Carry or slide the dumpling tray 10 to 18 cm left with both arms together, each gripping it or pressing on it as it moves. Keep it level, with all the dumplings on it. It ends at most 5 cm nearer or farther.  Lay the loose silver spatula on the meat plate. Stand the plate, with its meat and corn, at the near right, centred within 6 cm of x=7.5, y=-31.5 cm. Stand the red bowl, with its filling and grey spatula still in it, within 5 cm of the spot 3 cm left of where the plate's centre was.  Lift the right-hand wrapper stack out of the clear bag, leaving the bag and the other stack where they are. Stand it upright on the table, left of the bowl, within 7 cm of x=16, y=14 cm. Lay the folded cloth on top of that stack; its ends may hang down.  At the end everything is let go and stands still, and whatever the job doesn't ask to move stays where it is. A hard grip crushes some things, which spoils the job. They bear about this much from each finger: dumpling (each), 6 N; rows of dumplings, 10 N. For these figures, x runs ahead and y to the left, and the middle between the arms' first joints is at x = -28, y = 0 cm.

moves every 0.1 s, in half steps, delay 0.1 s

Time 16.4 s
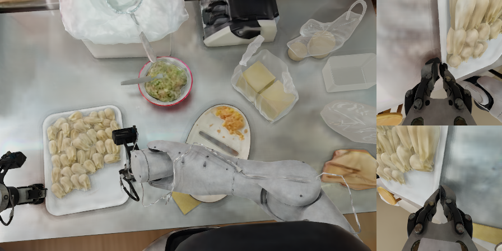C573 R448750288459591504587538532000e550669267 L389749276533592519593465507000e389666192

R500500500500500500500 L500500500
R500500500500500500500 L500500500
R513508515 L508500501
R490500503 L492502497
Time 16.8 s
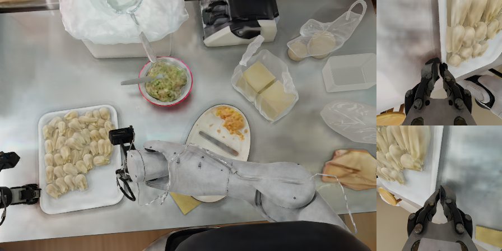C573 R446750289459591504587538532000e547669266 L386749275534592519593464507000e388665194

hold
hold
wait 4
R501496492498504500500 L503500514500508500500
R503492482498508502500 L504500526500512500500
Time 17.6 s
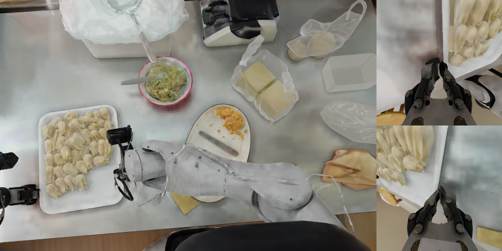C573 R445750289459591504587538531000e546669265 L385749275534592518593464506000e388665194

R495492484498506502500 L510498527502508500500
R487496487 L515500515
R488498495 L512502505e494488506
R492498493 L512502503e492488503
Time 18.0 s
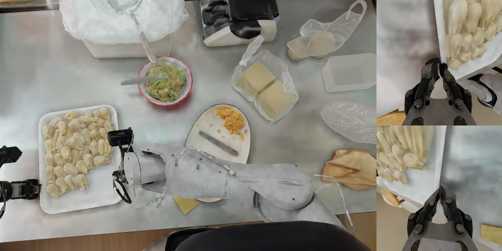C573 R445750288460591505588538528000e547670265 L386748279534592517594465502000e389666198

R492496493 L512500503
R492496493 L512500503
R493496491 L512500503
R493496491 L512500503
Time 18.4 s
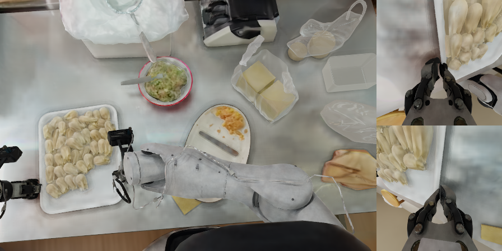C573 R445750288460591505589537528000e546669265 L386749279534593517594465502000e388665198

R492496493 L510500503
R492496493 L510500503
R485496491 L504500502
R477496490 L496500502
R471496490 L490500499
R469494488 L488502499
R467494487 L486502499e493486511
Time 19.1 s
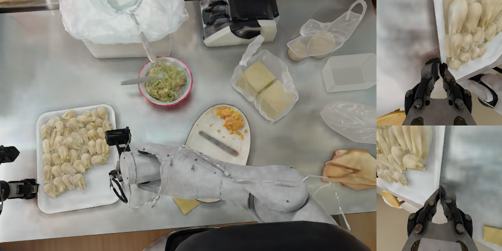C573 R443750288460592506589537527000e543669264 L384748279534592517594465502000e388664199

R467494487 L486500499e491484511
R467494485 L486500499
R471494486 L488502499
R479494486 L496502500
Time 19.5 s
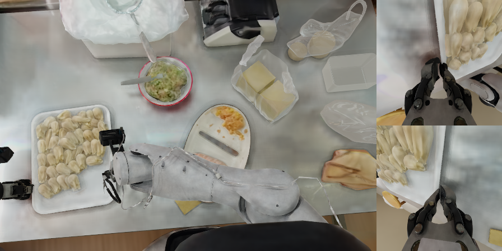C573 R439750288460592506589537527000e539668262 L379748279534592517594465502000e387663201

R485496489 L504502500
R489496491 L508502501
R491496491 L508502501
R491496489 L508502501
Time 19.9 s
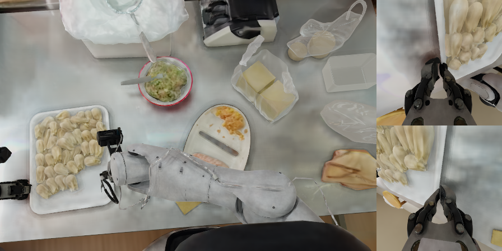C573 R438749287460592505589537527000e538668262 L378748278534592517594465502000e387662201

R491496489 L510502501
R491496489 L510502501
R491496489 L508502501
R507490492 L498498500
R523482494 L488494497
R564464503500504506514 L476476500
R598450510497512508506 L466462499
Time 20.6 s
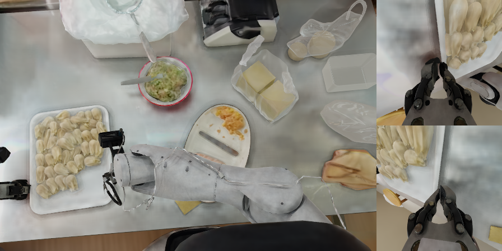C573 R441747286459591505588539528001e544669264 L378747278536592517593464501000e386662202

R620452505495518512506 L481440515502498498514
R622456500495522516500 L502430524504494496507e478454494
R631470494495526518507 L531422539506492496507e477448488
R633474492495526518507 L547426538504494498500
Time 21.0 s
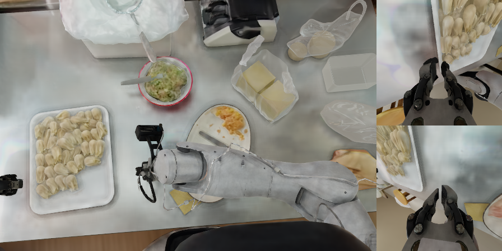C573 R464738288452587509587546515007e574674266 L376735282537591520592461504007e384656201

R635480491493526515510 L567434543504494494508
R635480492493526515507 L571436546506492494507
R635484494493526517510 L577440546506492494510
R637488495493526515507 L579444546506494494507
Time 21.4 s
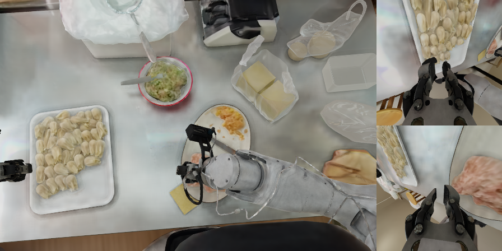C573 R491733288444582514582557497018e603678253 L389722291539588526590457509015e382651200

R641494495495526514510 L585450547506494494509e497492510
R641496495495526514506 L588452549508492495506e499496512
R641504495493526513505 L587464541506494496500
R641508497493526511500 L587470539506494494500
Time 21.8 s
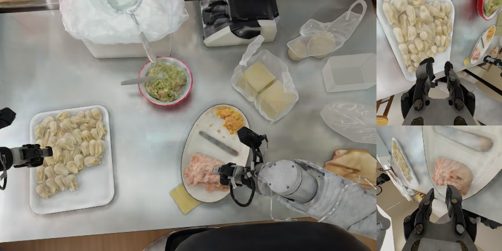C573 R517731288437575522572566480028e626669236 L405712300541586532588454513024e382651202

R625518498496518506500 L576482530504498496500
R604524500498510500500 L562492523
R562528501 L543500515
R532530502 L529502508
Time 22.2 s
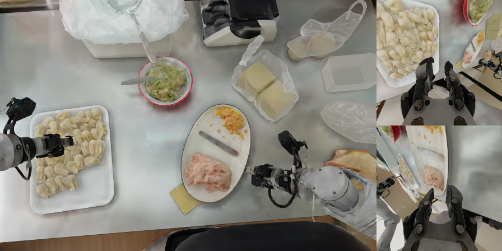C573 R539734289437572527566569471030e637655225 L418709305542584534586452514025e383655205

R508518499 L514502503
R504508498 L506500500
hold
hold
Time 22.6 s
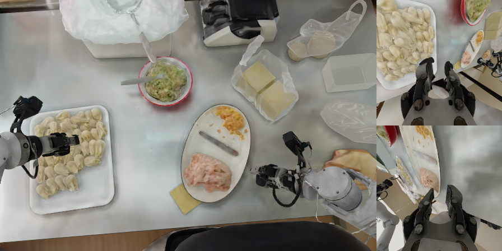C573 R542736289437573527567569471030e637655224 L421709306542584534586451513025e384656206

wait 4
R488514505
R477526512
R469532516
R468534520
R471530516
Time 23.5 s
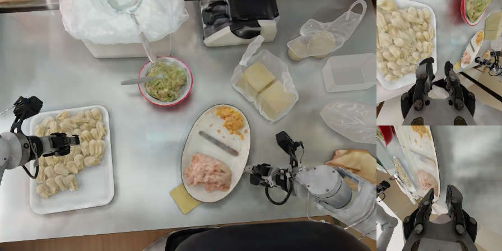C573 R537742291437573527567568471030e634661227 L421709306542584534586451513025e384656206

R477524512
R487512509500502500470
R496504504500502500470
R500498502500502500482
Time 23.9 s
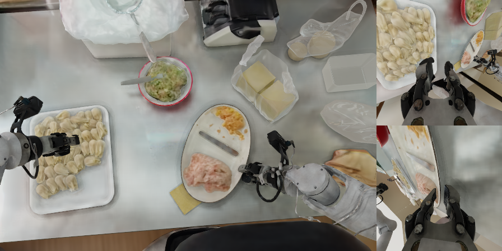C573 R534746293437573527567568470011e631666229 L421709306542584534586451513025e384656206

hold
hold
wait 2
R515498487
R530500474
